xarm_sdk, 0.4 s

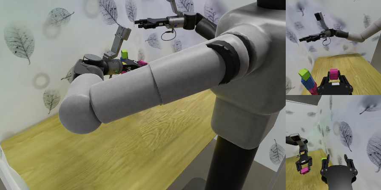R 586 -115 337, 47 88 -1, 88 -47 -1, 58. L 449 6 218, 7 -95 -29, -99 -4 -10, 31. Camera -182 620 632, 60 -59 -54, -70 -71 0
right.set_servo_cartesian([586.4, -115.0, 337.4, -123.1, -89.4, 5.1])
right.set_gripper_position(696)
left.set_servo_cartesian([449.3, 6.3, 217.6, -160.8, -71.8, -106.0])
left.set_gripper_position(379)

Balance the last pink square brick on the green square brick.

right.set_servo_cartesian([586.2, -114.9, 337.2, -128.5, -89.4, 10.6])
right.set_gripper_position(695)
left.set_servo_cartesian([453.1, 27.7, 255.8, -125.8, -87.5, -133.5])
left.set_gripper_position(307)
